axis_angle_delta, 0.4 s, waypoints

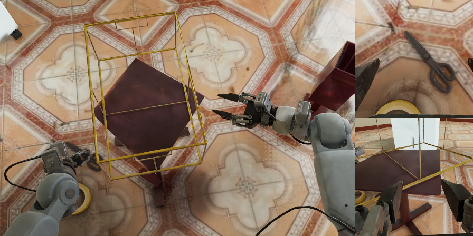R 549 -54 342, 24 95 -20, 97 -24 0, 50. L 399 402 139, 54 30 -78, 48 -88 0, 101. Camera 127 4 1186, 39 6 -92, 14 -99 0

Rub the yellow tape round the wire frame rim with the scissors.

right position: 0.4 1.2 -0.1; rotation: 0.49 -0.01 0.87 1.8
left position: -0.3 -0.3 -0.7; rotation: -0.10 0.45 0.89 1.2
